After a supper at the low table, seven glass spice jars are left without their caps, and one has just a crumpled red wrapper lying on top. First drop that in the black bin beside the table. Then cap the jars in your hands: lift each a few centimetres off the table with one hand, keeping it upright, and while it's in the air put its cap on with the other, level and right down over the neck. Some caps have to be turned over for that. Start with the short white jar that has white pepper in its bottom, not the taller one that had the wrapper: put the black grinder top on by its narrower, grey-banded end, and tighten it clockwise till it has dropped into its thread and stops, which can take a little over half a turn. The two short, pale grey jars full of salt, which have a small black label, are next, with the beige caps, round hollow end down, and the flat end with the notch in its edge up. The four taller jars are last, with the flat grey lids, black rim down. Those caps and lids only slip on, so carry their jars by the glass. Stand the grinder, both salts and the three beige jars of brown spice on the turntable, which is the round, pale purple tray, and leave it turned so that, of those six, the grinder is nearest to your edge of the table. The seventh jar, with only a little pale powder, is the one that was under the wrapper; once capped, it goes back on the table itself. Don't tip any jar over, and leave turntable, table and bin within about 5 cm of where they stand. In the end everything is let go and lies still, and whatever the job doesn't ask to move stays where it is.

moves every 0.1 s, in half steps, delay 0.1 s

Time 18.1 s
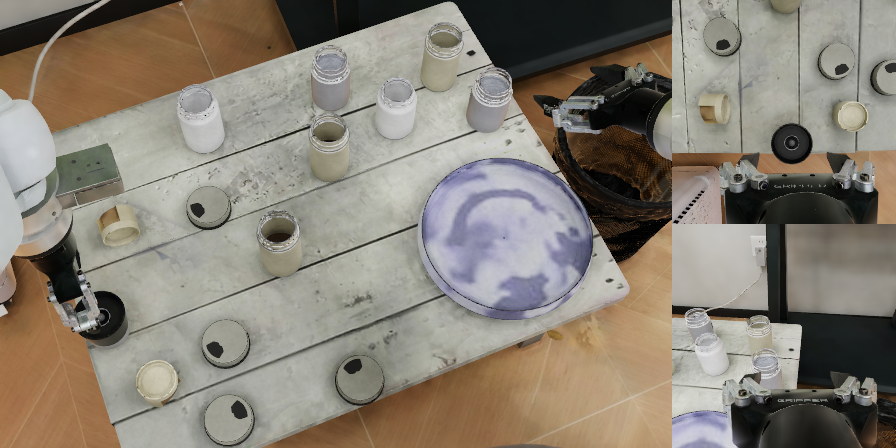C563 R568708409458555572586500551084e671632310 L433718338497600499537500407081e444580271

R439508501500494500500e476540523
R439510501499494502500
R439510501
R442510500500496500500
R439508501500494500500
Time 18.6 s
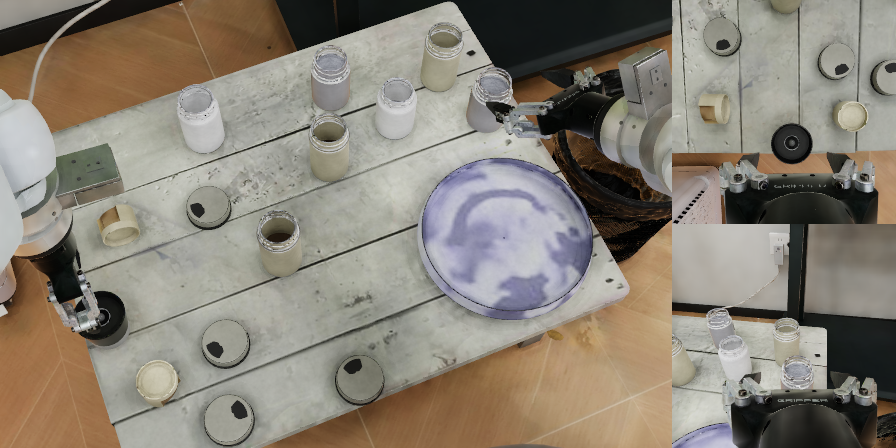C563 R554711409454555570584500555084e664640317 L433718338497600499537500407081e444580271

R441508502
R442510500500496500500
R439512497500494500500
R444512499500494500500
R466508499
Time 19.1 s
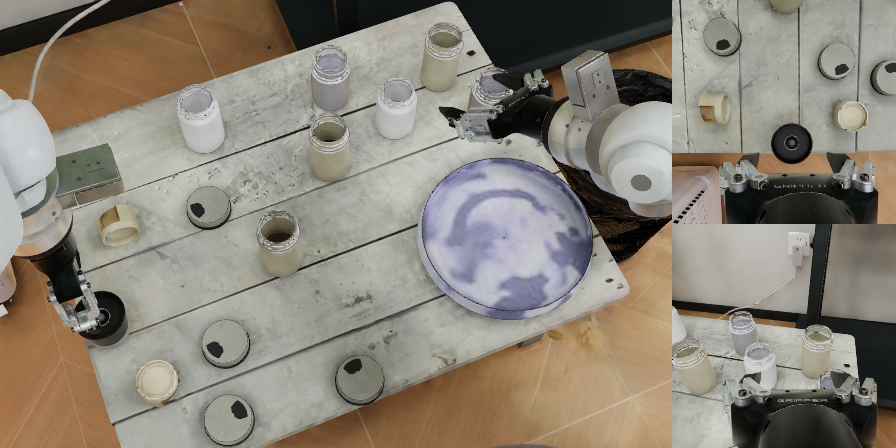C563 R541712409451555568581500558084e656645322 L433718338497600499537500407081e444580271

R471506501e482522508
R470506501500498500500e480524507
R470504499
R478504500
R480504501500498500500
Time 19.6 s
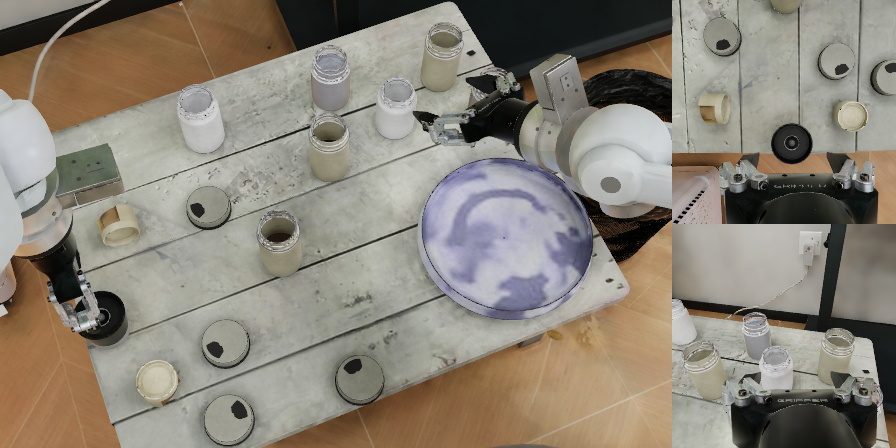C563 R534714409450555567580500560084e651650325 L433718338497600499537500407081e444580271

R480502501
R482502501
R483502500498498499500
R487502499
R487502501
